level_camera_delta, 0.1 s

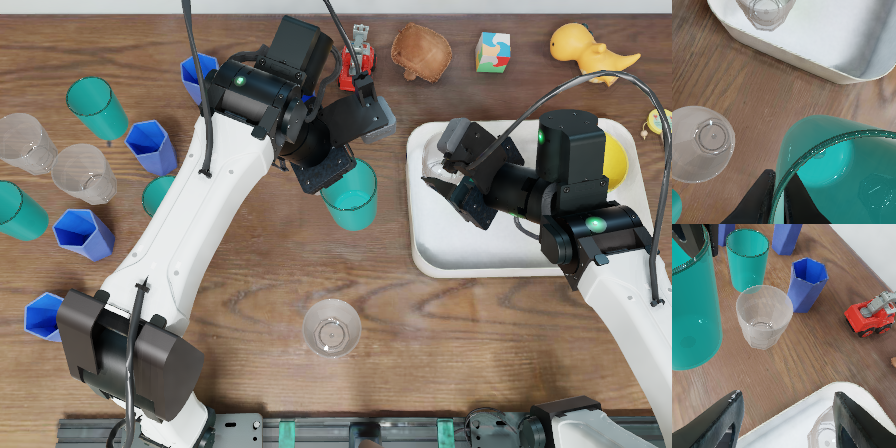R 140 668 306, -66 55 51, 51 -18 84, 45. L 13 669 308, 44 89 12, 41 -7 -91, 6. Camera 906, 1 95 32, 100 -1 0

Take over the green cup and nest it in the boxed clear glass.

R481492475499509508540 L511497507494485494494
